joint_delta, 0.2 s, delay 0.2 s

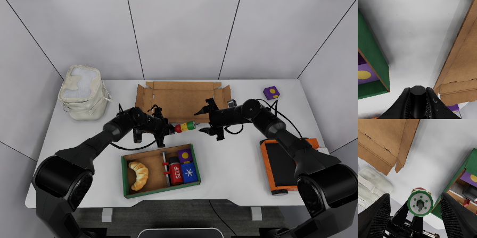R joints 19 104 -73 47 44 52, 380 -65 168, 26 62 -74, -82 -27 -51, 52. L joints -24 109 -73 -38 38 -90, 374 46 111, 22 -52 -83, 98 10 19, 15. Camera 10 19 856, 49 -1 -87, -1 -100 0

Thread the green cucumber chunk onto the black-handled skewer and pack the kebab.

R439428477424628492501 L522507491487565625485
